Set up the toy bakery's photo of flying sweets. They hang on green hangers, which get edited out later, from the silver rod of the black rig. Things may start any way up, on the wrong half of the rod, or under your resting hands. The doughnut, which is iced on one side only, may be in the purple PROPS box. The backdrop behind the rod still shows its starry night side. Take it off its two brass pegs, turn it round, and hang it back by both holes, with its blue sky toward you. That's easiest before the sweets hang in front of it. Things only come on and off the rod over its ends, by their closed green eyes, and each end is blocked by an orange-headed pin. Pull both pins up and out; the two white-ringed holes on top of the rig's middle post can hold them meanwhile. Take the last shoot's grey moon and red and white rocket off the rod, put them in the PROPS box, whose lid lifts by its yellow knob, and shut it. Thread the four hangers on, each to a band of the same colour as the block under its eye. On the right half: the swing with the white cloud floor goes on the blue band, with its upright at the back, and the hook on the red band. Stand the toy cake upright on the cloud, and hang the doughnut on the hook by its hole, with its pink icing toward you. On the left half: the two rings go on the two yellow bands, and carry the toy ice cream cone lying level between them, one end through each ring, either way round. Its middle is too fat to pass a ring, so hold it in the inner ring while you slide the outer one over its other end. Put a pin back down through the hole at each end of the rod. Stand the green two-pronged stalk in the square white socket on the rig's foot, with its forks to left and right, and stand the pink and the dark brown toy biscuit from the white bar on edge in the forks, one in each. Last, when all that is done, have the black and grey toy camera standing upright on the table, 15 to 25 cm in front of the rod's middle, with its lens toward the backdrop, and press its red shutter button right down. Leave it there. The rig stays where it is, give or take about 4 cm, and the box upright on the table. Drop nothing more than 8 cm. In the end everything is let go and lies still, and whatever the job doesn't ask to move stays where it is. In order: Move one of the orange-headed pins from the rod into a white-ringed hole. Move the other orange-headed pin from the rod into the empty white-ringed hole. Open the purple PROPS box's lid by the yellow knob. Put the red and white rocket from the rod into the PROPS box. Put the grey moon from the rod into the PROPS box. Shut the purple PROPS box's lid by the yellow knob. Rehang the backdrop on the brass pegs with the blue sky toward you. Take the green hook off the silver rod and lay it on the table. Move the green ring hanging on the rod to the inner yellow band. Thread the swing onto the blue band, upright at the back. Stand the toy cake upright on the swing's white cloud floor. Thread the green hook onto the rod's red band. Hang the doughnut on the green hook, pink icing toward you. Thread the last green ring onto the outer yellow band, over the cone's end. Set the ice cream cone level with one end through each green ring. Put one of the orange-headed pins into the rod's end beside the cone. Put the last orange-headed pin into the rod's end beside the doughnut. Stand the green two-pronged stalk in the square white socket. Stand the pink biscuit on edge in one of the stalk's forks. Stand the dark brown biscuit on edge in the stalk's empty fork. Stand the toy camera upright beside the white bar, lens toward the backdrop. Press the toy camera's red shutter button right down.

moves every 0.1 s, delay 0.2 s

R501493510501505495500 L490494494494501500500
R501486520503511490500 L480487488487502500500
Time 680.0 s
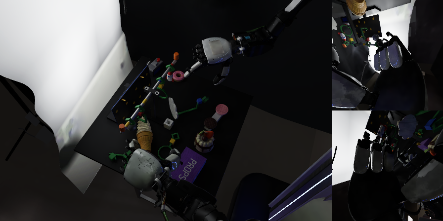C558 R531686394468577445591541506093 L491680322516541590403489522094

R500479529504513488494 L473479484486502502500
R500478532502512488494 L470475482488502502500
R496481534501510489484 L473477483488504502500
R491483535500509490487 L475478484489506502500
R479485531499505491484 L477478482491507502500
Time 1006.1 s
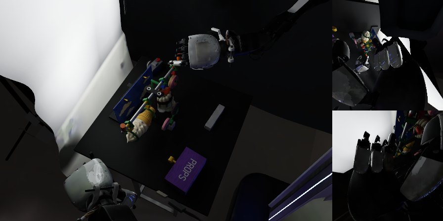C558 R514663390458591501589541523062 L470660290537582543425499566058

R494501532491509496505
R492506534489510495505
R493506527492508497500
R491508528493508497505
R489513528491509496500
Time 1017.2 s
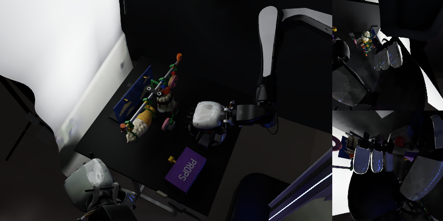C558 R532708345475587458588502452055 L470660290537582543425499566058

R500499500500500500507
R500499500500500500505
hold
hold
hold
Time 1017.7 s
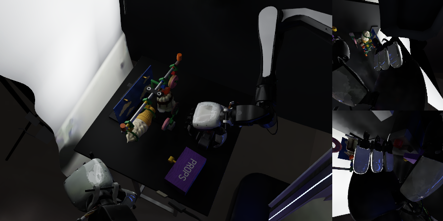C558 R532708345476587458588501452065 L470660290537582543425499566058

R500486500
R499473501
R498467500498500499500
R498468501496500497500
R501478504494500494482
R501484505493500494482
R501488507494500493465
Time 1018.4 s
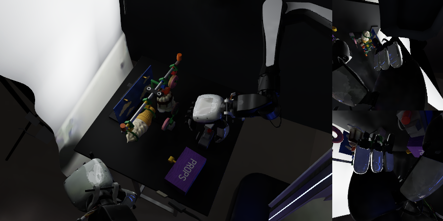C558 R532697345479587455588496452064 L470660290537582543425499566058

R501489507494500493473
R501491507493501494464
R502494508493501494475
R504497507494500494480
R505498505493500494490
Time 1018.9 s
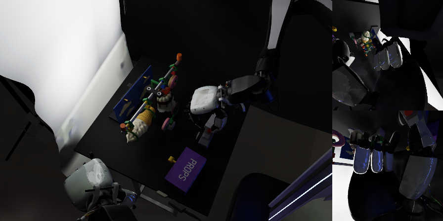C558 R534693347490583445587480455016 L470660290537582543425499566058

R505498504493500494500
R504499505494501494500
R501499505496501497500
R499499504
R499499502
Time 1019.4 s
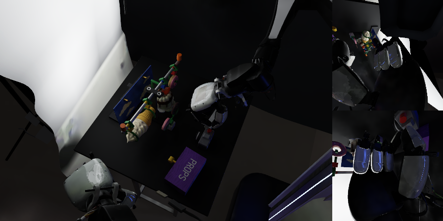C558 R537692348500578437584466458000 L470660290537582543425499566058

hold
hold
R502507497501500499500
R504512495
R504513493
R504512494501498499500
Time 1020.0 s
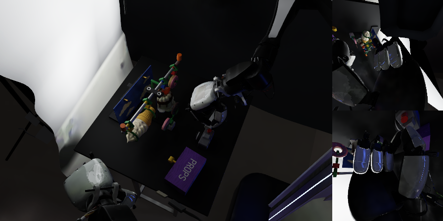C558 R537693348499577436584466458000 L470660290537582543425499566058

R502510495
R501508496
R501508497
R501508499
R501506499
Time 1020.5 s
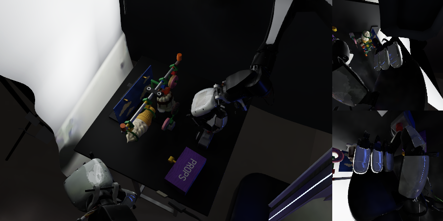C558 R538697346501578437584466459000 L470660290537582543425499566058

R501506499
R501508499
R501507499
R501505499
R502505500
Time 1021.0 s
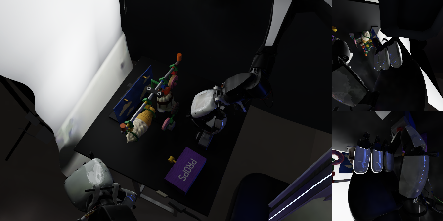C558 R538699346500578437585466459000 L470660290537582543425499566059

R502505500
R502505500
R502505500
R502505500
R502505500
R502505500
R502505500
R502505500
R502505500
R502505500
R502505500
R502493500
R502480501
R502474502499500501500
R501475503498499504500
R502486517498496509500
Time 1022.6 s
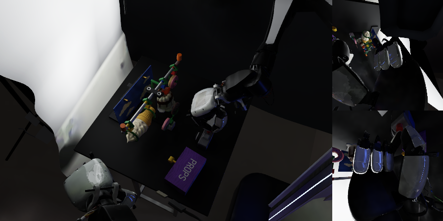C558 R538695346501578437585466459000 L470660290537582543425499566059

R504495530498495514500
R507501541500496513500
R508502546502497509500
R506500542502497508500
R504498541501497507500
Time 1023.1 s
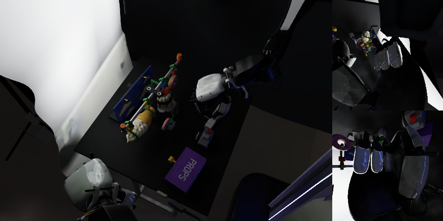C558 R538690356492575435592481466000 L470660290537582543425499566059

R504497542502497506500
R502497541502497505500
R501494542503497505500
R501491543503497505500
R502492535503497504500
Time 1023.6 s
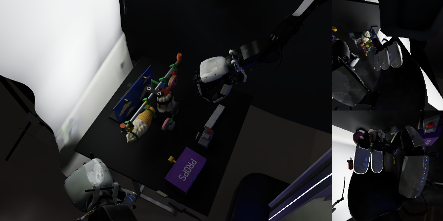C558 R539689371487573433596491472000 L470660290537582543425499566059

R501490536504497502500
R500487536504497501500
R499484537503498502500
R499482538502498501500
R500482539503497500500
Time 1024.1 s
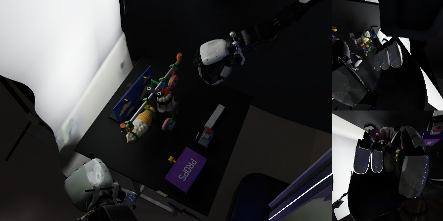C558 R539683387488575434598497478000 L470660290537582543425499566059

R499482536
R499480538501498500500
R500477540500497499500
R499478542501499500500
R499482540504500500500
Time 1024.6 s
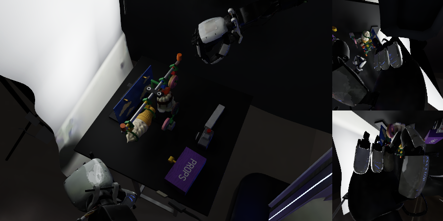C558 R538674403491575435599498484000 L470660290537582543425499566059

R500487528503501500500
R498488523504500501500
R497486521505500500500
R496483521505502500500
R495482522506503501500
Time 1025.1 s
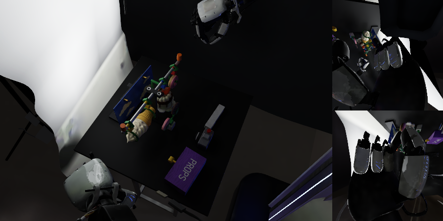C558 R538667418491579439599499484000 L470660290537582543425499566059

R496489512504502501500
R498496503
R500500499
hold
hold
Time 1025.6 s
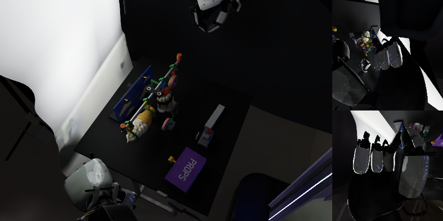C558 R536661426488582445598501480000 L470660290537582543425499566059

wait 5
R500500500500500500540
R500500500500500500540
R500500500500500500540
R500500500500500500539
R500500500500500500530
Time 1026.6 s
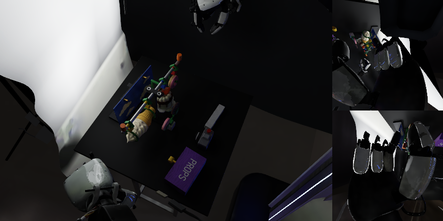C558 R536661426488582445598501481024 L470660290537582543425499566059

R500500500500500500520
R500500500500500500512
R500500500499500500508
R500500500500500500506
R499500500500500500505
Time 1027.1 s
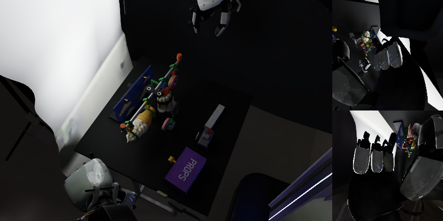C558 R536661426488582445598501481053 L470660290537582543425499566059

hold
hold
hold
hold
hold
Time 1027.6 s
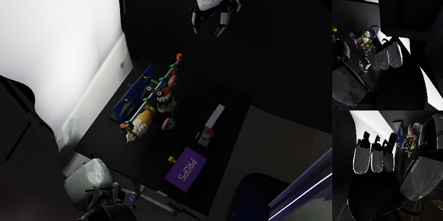C558 R536661425488582445598501481054 L470660290537582543425499566059

hold
hold
hold
hold
hold
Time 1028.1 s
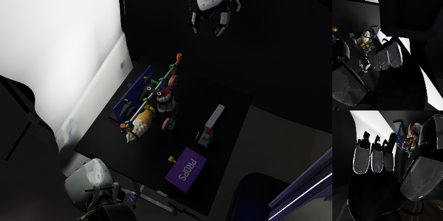C558 R536661425488582445598501481054 L470660290537582543425499566059

hold
hold
hold
hold
hold
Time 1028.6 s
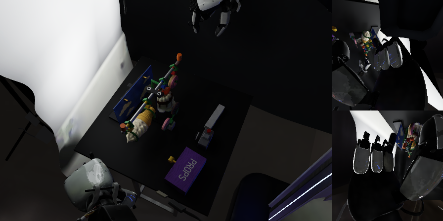C558 R536661425488582445598501481054 L470660290537582543425499566059

done
